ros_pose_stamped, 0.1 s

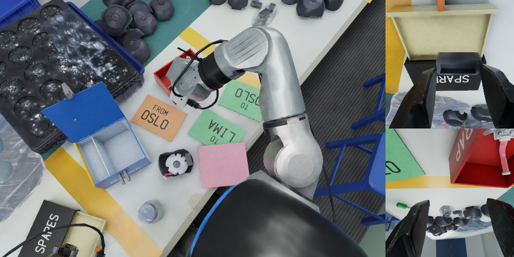R 280 -294 101, 5 -57 -82, 100 -2 7, 55. L 266 256 99, 23 8 -97, -30 95 0, 39. Camera 102 10 690, 18 -25 -95, -82 -57 0
right_pose: {position: {x: 0.2803, y: -0.2945, z: 0.1007}, orientation: {x: 0.687, y: 0.661, z: -0.189, w: 0.236}}
right_gripper: {position: 0.0546}
left_pose: {position: {x: 0.2657, y: 0.2557, z: 0.0992}, orientation: {x: -0.149, y: 0.981, z: 0.021, w: 0.122}}
left_gripper: {position: 0.0385}

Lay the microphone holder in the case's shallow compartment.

right_pose: {position: {x: 0.2802, y: -0.2944, z: 0.1008}, orientation: {x: 0.687, y: 0.661, z: -0.189, w: 0.236}}
right_gripper: {position: 0.0557}
left_pose: {position: {x: 0.2699, y: 0.2485, z: 0.1140}, orientation: {x: -0.152, y: 0.981, z: 0.017, w: 0.122}}
left_gripper: {position: 0.0292}
